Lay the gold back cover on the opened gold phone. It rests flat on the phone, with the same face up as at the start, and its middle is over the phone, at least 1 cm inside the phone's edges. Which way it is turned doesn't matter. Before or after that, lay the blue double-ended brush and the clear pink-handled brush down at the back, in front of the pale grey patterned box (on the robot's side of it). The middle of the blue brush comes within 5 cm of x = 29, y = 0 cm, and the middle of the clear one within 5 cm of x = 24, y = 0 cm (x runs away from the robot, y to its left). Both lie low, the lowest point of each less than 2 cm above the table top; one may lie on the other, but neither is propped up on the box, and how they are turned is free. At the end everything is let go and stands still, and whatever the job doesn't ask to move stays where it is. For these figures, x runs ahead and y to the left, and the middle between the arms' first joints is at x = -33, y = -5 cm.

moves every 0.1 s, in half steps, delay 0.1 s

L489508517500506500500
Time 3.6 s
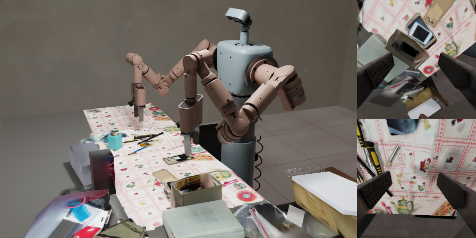C520 R446690780500600498460502592082e481657816 L518652594504600505535494593082e556621570

R497498507 L476518540499514502500
R497498507 L464536563499520502500e481498516
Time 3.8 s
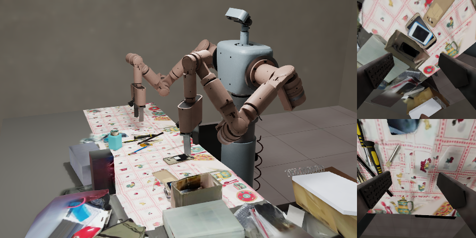C520 R446690780500600498460502592082e481657816 L516653597504600504539495592082e555621572

R498500506 L454548579499524502500e476502523
R498500506 L453560581499528502500
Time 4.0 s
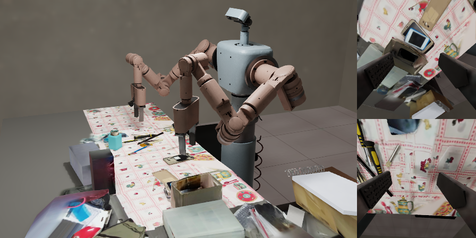C520 R446690780500600498460502592082e481657816 L511659604504600502547496588082e552622574

R498500506 L451568586499530502500
R499500504 L453574587499532502500
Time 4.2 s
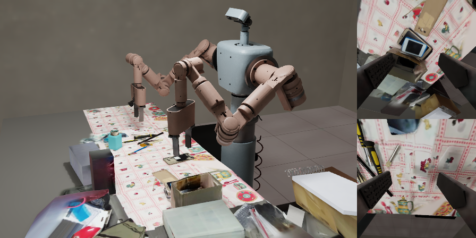C520 R446690780500600498460502592082e481657816 L505667615503600501559498581082e548625581

L454576583499532502500
L457580580499530502500
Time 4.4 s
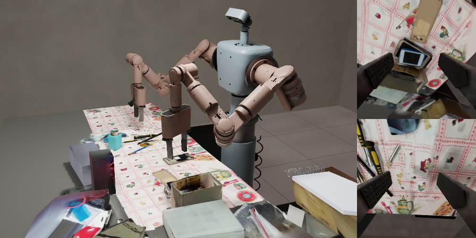C520 R446690780500600498460502592082e481657816 L501673620502600500566498575082e546628585

L458584578501530503500
L464582568501528503500
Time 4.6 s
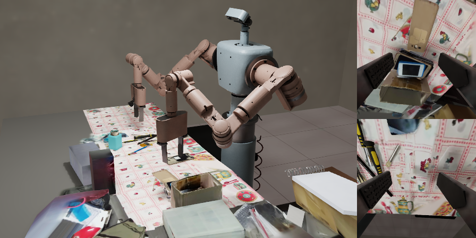C520 R446690780500600498460502592082e481657816 L495684629501600499576499565082e544632591

L471580562499524502500e492548557
L481570546500520500500e498550551
